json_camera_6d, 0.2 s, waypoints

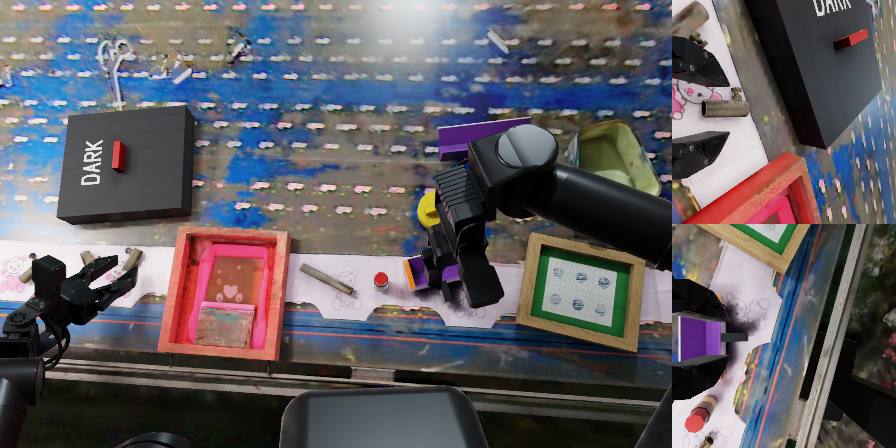R 207 99 881, 13 52 85, -97 23 1, 38. L -454 92 1044, 35 -42 84, 91 38 -19, 50. Camera 1015, -8 -29 -95
{"right": {"position": [0.207, 0.099, 0.881], "rotation": [0.191, 0.825, -0.532, -0.973, 0.232, 0.011], "gripper": 0.038}, "left": {"position": [-0.454, 0.092, 1.044], "rotation": [0.239, -0.824, -0.514, 0.905, 0.381, -0.189], "gripper": 0.050}}

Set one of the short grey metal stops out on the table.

{"right": {"position": [0.207, 0.099, 0.881], "rotation": [0.192, 0.825, -0.532, -0.972, 0.233, 0.012], "gripper": 0.040}, "left": {"position": [-0.451, 0.087, 1.052], "rotation": [0.239, -0.822, -0.518, 0.906, 0.381, -0.187], "gripper": 0.049}}
